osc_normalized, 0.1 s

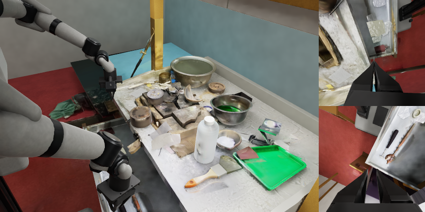R 231 -333 215, -20 -1 -98, 92 34 -19, 22. L 404 189 241, -6 -8 -99, -95 32 3, 2. Camera 149 -741 839, 39 72 -57, 88 -48 0

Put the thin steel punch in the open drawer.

[0.000, 0.000, 0.000, 0.000, 0.000, 0.000, 0.50, -0.066, 0.010, -0.012, 0.011, 0.010, -0.048, 1.00]
